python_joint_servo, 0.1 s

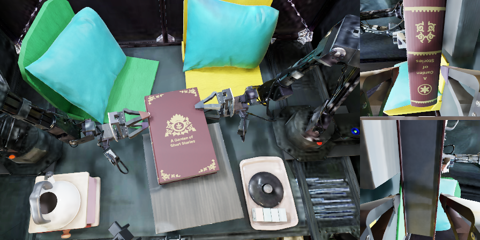R joints -34 10 66 -45 -73 -81, 63 -104 106, -17 98 -15, -3 14 99, 60. L joints -3 12 65 -15 -72 94, 33 66 117, 18 -98 -11, 0 11 -99, 60. Camera -255 -24 793, 39 -2 -92, -5 -100 0
right.servo_j([-0.591, 0.179, 1.154, -0.782, -1.274, -1.417])
right.gripper.move(0.060)
left.servo_j([-0.054, 0.215, 1.128, -0.264, -1.248, 1.649])
left.gripper.move(0.060)

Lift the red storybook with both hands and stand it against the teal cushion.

right.servo_j([-0.568, 0.294, 1.134, -0.731, -1.435, -1.495])
left.servo_j([-0.042, 0.334, 1.107, -0.238, -1.432, 1.615])
